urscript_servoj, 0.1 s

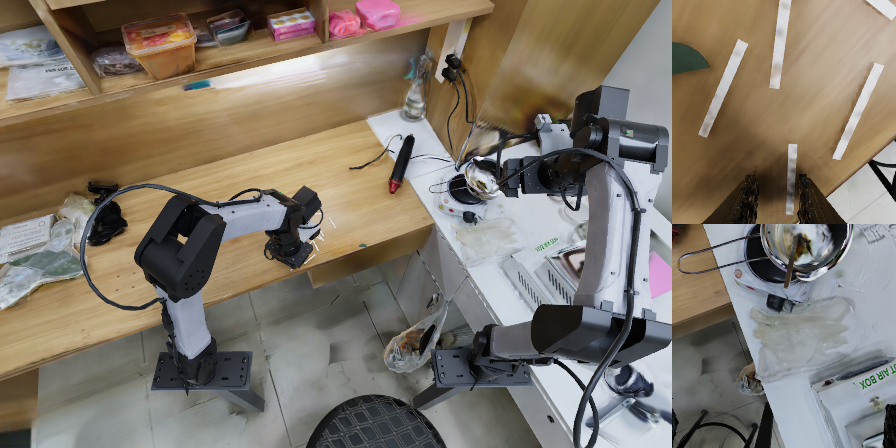R joints -14 78 100 -85 -5 -13, 276 -361 308, 45 -1 -89, -1 -100 1, 94. L joints -36 107 66 -48 0 -4, 261 125 13, 0 1 -100, -54 -84 0, 21. Camera -162 17 857, 54 -1 -84, -1 -100 0
servoj([-0.2457, 1.3607, 1.7404, -1.4848, -0.0928, -0.2270]) # right
rq_move(0) # right
servoj([-0.6196, 1.8667, 1.1442, -0.8450, -0.0071, -0.0612]) # left
rq_move(197) # left

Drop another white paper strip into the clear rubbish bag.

servoj([-0.6308, 1.8870, 1.1582, -0.8490, -0.0049, -0.0788]) # left
rq_move(204) # left
